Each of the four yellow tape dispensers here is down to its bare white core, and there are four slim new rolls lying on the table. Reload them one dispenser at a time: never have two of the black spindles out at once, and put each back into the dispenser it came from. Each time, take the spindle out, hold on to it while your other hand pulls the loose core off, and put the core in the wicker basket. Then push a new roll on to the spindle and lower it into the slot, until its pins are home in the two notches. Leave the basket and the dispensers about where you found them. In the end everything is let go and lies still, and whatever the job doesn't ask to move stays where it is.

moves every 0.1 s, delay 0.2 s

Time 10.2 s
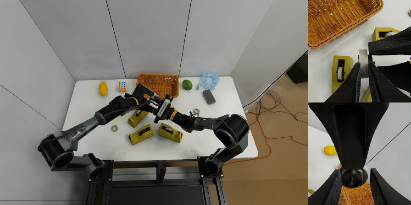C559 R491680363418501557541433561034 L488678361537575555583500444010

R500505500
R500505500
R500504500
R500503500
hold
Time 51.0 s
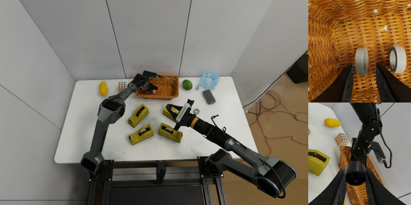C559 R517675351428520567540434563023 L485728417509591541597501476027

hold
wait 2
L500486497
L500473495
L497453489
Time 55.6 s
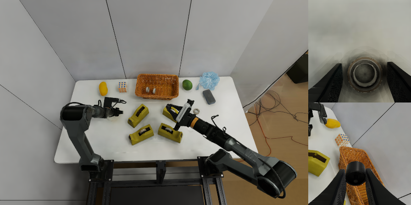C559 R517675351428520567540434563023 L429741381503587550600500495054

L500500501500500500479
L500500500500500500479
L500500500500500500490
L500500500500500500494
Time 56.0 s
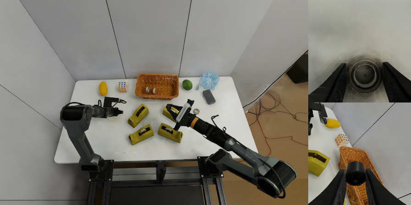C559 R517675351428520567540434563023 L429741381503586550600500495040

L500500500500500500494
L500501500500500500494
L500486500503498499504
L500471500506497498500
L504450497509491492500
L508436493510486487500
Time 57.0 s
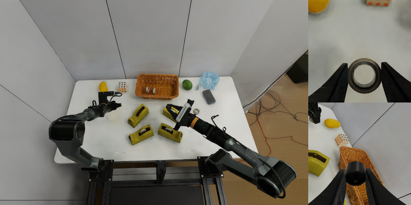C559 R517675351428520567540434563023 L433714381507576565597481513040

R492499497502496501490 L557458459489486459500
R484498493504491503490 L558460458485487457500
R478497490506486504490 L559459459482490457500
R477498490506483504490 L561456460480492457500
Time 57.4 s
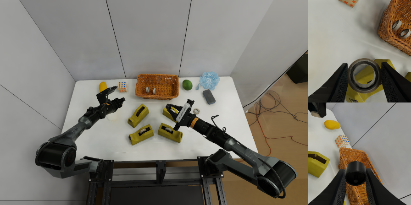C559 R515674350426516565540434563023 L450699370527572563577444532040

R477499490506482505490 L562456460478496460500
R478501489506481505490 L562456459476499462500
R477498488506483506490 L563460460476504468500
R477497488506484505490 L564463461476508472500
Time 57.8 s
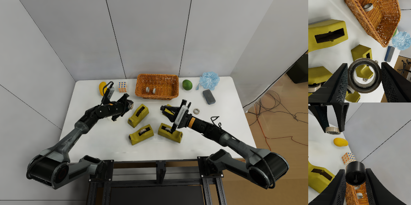C559 R508673347414508550531431565023 L470684359554566552542425551040

R484498493504490503490 L556471467480510480500
R491498498503495501490 L548480472483510486500
R496499501 L530491482489507493500
R497500502 L515497489494504497500
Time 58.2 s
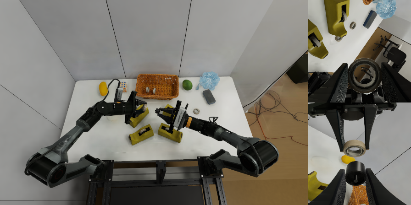C559 R503673343408502538526430566023 L489673350574557534526428564040

R497500502 L506500494497502499500
R497500502 L504501495
R498500501 L503501495
L503501496
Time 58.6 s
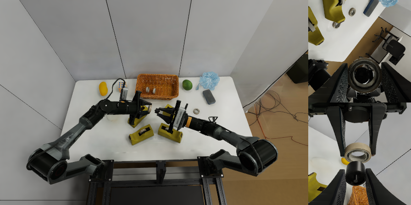C559 R502673344407502538525429566023 L492672348576556531526429566040

L502501497
L502500498
hold
hold
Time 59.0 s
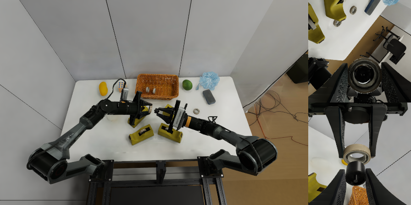C559 R502673344407502538525429566023 L493672347577557529526430566040

hold
hold
L504500497
L508500494
L510500495
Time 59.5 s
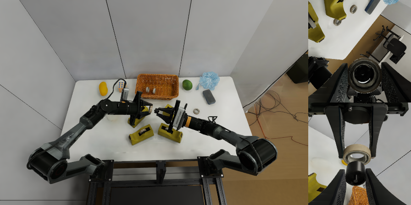C559 R502673344407502537525429566023 L493672347577557528527430567040

L509500498
L505500501
L501500503
L499500503
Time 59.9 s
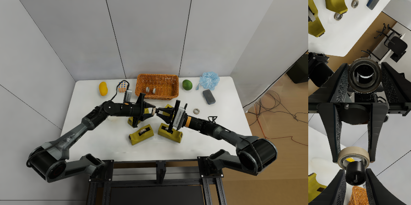C559 R502673344407502538525429566023 L497672344578557528526431567040

L499501502
L499501502
L499501502
L499501502
hold
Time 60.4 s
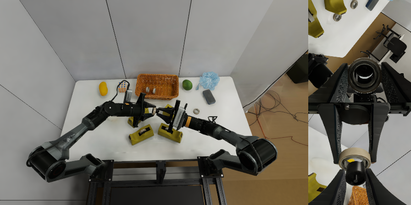C559 R502673344407502538525429566023 L497672345577557528526431567040

hold
L500502503
L502503504
L503505505
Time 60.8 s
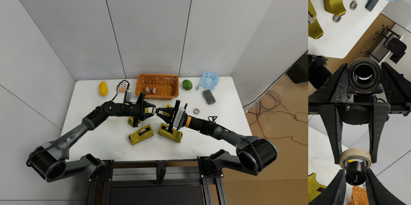C559 R502673344407502538525429566023 L497672345577557529526430567040

L503505505
L505502503500502499500
L506501500499503497500
L507500498497509492500
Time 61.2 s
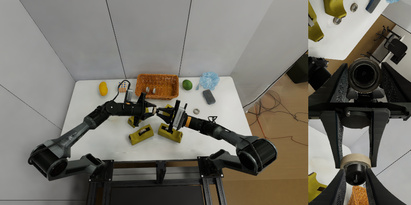C559 R502673344408503538525429566023 L498674346577557529527430566040

R500498499 L508499496494515487500
R499499498 L509498494492519483500
R499499497 L509497493492520481500
R499499497 L507496493495514486500
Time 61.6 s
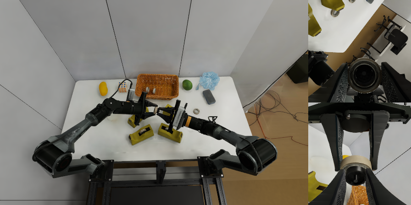C559 R503673345408503539526429566023 L500674347585550517527430566040

R499499498 L504495495498508491500
R499499498 L502496495499504496500
R499499498 L502496496499503497500
L502497496499502497500
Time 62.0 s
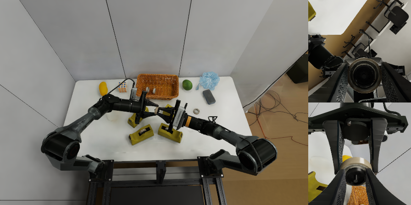C559 R502673344408502539526429566023 L501674347591541506527430566040

L502497496499502497500
L502497497
L502498497
L502498497
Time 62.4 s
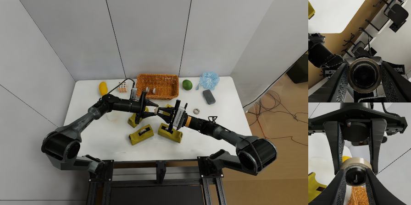C559 R502673344408502538526429566023 L501674346592540505527430566040

L502498497
L501498497499501499515
L501498497499501499515
L501498497499501500509
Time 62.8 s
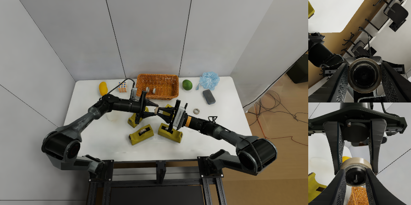C559 R502672344407502538526429566023 L501673346592539505526430566045

R502501503
R501502504 L489498503501496500500
R500502505 L479496507502492500500
R496504511499504500490 L471496511514495509500
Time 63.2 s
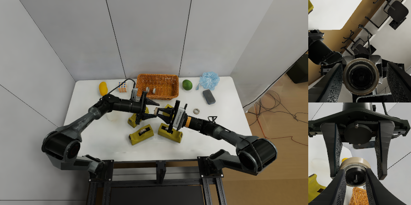C559 R502672343407502537525429566023 L501673345592538504526430566054

R494506517498506500490 L469497516526500518500
R493507520498508501490 L472498517535506526474
R493509522498508500490 L474498518540509530474
R493509522498508500490 L478497517541511531487
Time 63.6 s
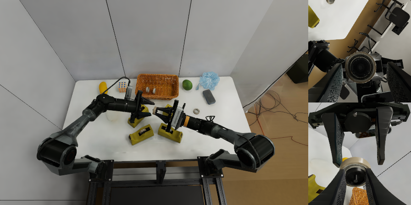C559 R499674346408501539527429566023 L493672348586549512537423551042

R493509522498508500490 L482497515541513531500
R493509521498508500490 L484496516541514531500
R494508521498508500490 L485495516541516531500
R494508521498508500490 L487494517541517530500
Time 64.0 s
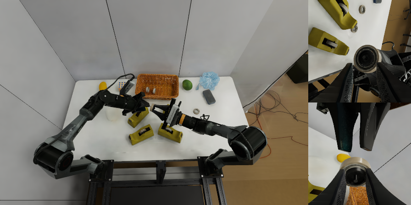C559 R496676351411502545531430565023 L488672350568570523570429510029

R493508521498508500490 L489493517541518529500
R493508521498508500490 L493493518540519529500
R493508521498508500490 L497494518539520529500
R494507519498507500490 L502496518533518524500
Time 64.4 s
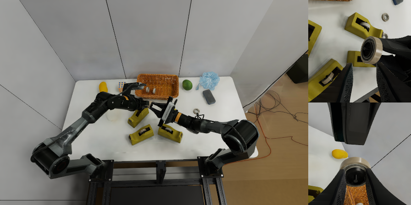C559 R493679357414502551536431563023 L485674353548579539587462468029

R494507517498506500490 L505499518527516520500
R497505511499504500490 L504500514517510512500
R499504507499503500490 L503500509509505506500
R501502504 L502498506505502502500
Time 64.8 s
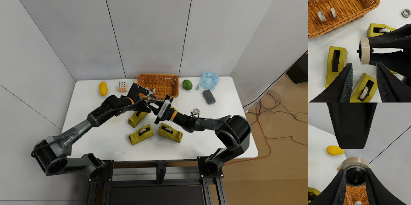C559 R490681362417503556540432562023 L485674357537577552584496446029

R501500503 L502497505504501500500
R501499503 L501496505504500500500
R501499502 L501496505504500499500
R501500502 L501497504
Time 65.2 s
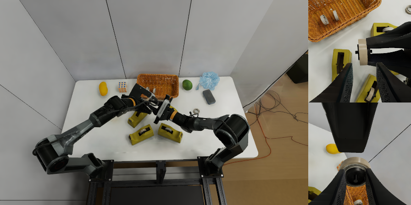C559 R490681362418503557540432562023 L485674357536576553583499444029

L501498502
hold
hold
hold
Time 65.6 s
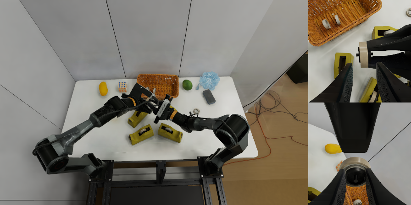C559 R491681363418503557541433562023 L486674358537575555583501444029

hold
L502505504
L505510507
L506513509
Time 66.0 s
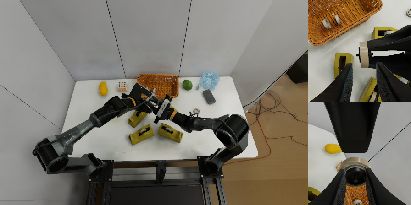C559 R491681363418503557541433562023 L486674358537575555583500444029

L506514509
L503509507
L501505505
L499502503
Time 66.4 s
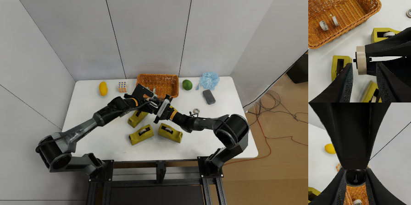C559 R491681363418503557541433562023 L488678360538575555582500443029

L499501503
L498502503
L498502502
L499501502
hold
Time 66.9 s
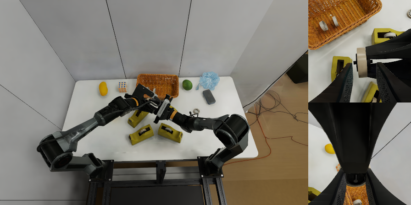C559 R491681363418503557541433562023 L488678361537575555583500444029

hold
L500500500500500500471
L500500500500500500471
L500500500500500500487
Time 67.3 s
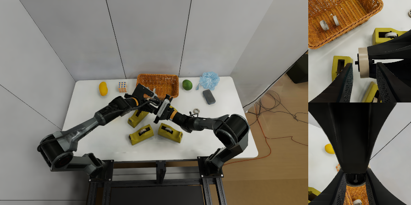C559 R491681363418503557541433562023 L488678361537575555583500444014

L501499500500500500491
L501499500500500500491
L500500500500500500491
R500500500500500500524
R500500500500500500524
R500500500500500500518
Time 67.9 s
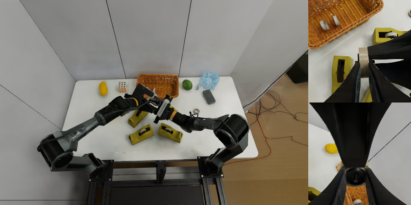C559 R491681363418503557541433562027 L488678361537575555583500444010

hold
R512501491499502498500 L495500504
R523501483498503497500 L489500508499500500491
R538509473493507491500 L481508514496502500491
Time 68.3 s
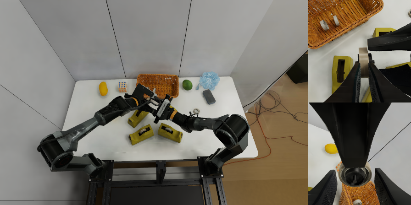C559 R491681363418503558541433562045 L487678362537575555583500444010

R547516468488510486500 L476515518494503500491
R550529467480511481483 L476532517492505503491
R550539468473511479483 L479546515490506505491
R548544468467511480491 L483558512488506507491
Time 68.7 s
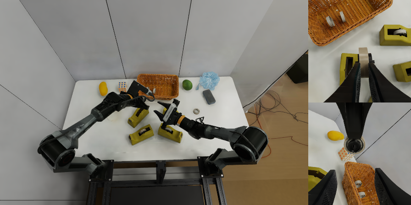C559 R505683354426519564538434564037 L479682367537578550582498443010

R546546467463510482500 L485561510488506508491
R537546471460509484500 L489558507491505508491
R528542476460508486500 L491555504494505507491
R517540483461507487500 L495544502497503505491
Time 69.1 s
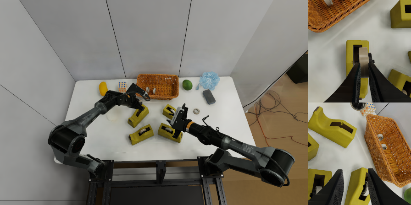C559 R520698344442559556534455582028 L474702371532587536579497439010

R508542488460506488500 L497535501500502503491
R501539493464504489500 L499520500
R498536495468502490500 L500509500
R498522496481501494500 L501503499
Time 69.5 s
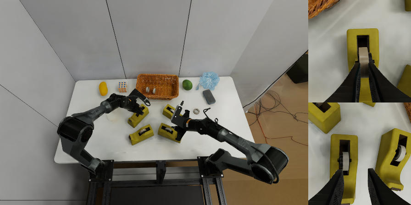C559 R524711340457586528537488592028 L472715371529590534577499437010

R500511497491500498500 L501501498
R501504497496500499500 L500502498
R502502498 L500502497
R502502498 L500501498
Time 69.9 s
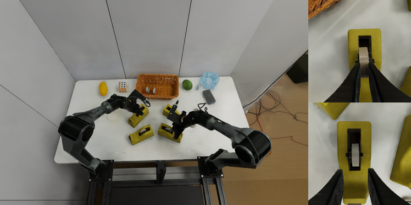C559 R523715340462591515537500593028 L472715372529589534577500437010

R502502498
R501501499
hold
hold
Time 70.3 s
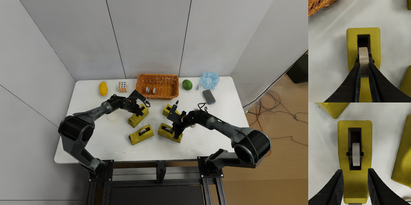C559 R523716340462592514537501593028 L472715371529589534577499437010

L500503500499500500491
L500505500498500501491
L500506500
L501506500
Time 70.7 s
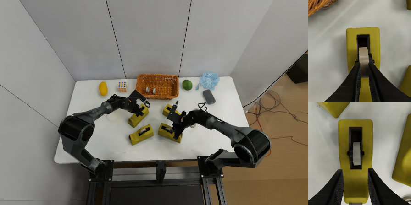C559 R523716339462592513537502593028 L472716371529590533577499436010

L501503501
hold
hold
hold
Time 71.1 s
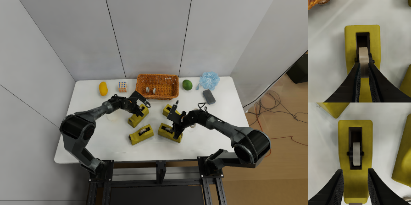C559 R523716340462592513537502593028 L472718371528590532577498436010

hold
hold
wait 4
L499500501
L499500502
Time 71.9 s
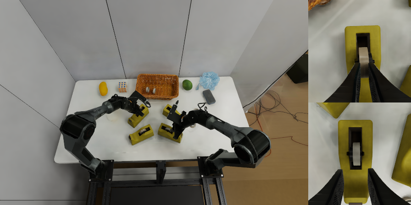C559 R523716340462592513537502593028 L472718371528590532577498437010

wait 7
L498500499
hold
hold
hold
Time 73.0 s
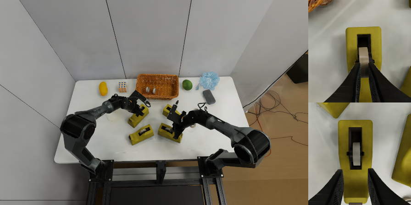C559 R523716340462592513537502593028 L472718372528590532577498437010

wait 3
L499503499499499500491
L499505499498499501491
L500506499
L500507499
L500507499497499501491
L500507500
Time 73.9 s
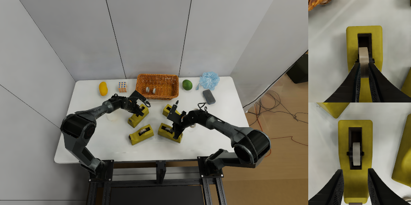C559 R523716340462592513537502593028 L472718372528591532577498437010

L501508500
L501508500498500501491
L501510500497500501491
L500500500500500500491
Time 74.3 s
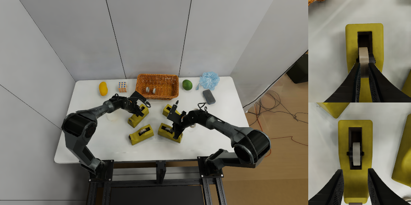C559 R523716340462592513537502593028 L472720371527591531577498437010

L500500500
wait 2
L499503499
L499504499499499500491
L499507499498499500491
L499509499497499501491
L499512500497499501491
L499514500496499501491
L500500500500500500491
hold
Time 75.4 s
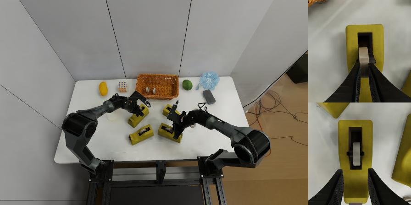C559 R523716340462592513537502593028 L472720372527591530577498437010

L500502500
L500502500
L500500500
L500498500
L500496500
L500495500
L500495500
L500495500
L500496500
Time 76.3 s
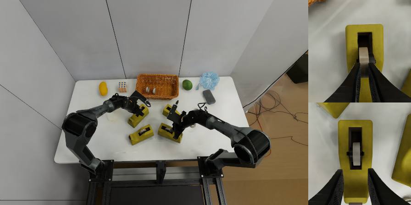C559 R523716340462592513537502593028 L472720372527592530577498436010

L499496500502499499491
L500496500
L500497500
L500498501
